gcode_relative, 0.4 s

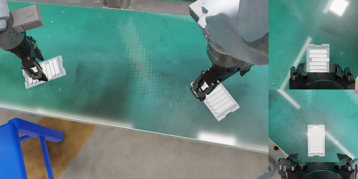R 448 -246 99, 0 0 -100, 57 -82 0, 102. L 535 234 17, 0 0 -100, -93 -35 0, 67. Camera 153 -201 861, 35 19 -92, 7 -98 -17

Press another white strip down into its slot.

T1 G91 G1 X0.0 Y0.0 Z0.0 A0.0 B0.0 C0.0 S102.9
T2 G91 G1 X3.6 Y-8.7 Z-0.7 A0.0 B0.0 C0.0 S72.6
